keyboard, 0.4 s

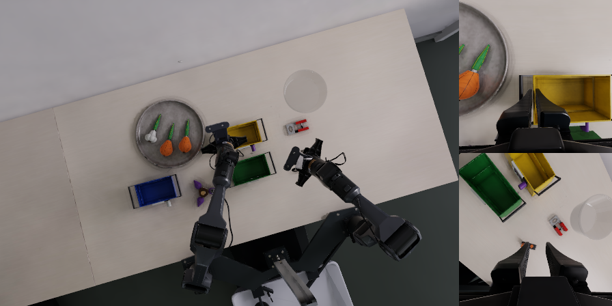R 252 1331 35, -16 96 24, 39 -16 91, 32. L -22 1423 105, -7 94 33, 97 -2 26, 6. Camera 1481, 0 100 4, 100 0 0

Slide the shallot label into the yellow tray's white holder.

R> d16 f55 s27 k10 e14 l5 L> d1 r3 z12
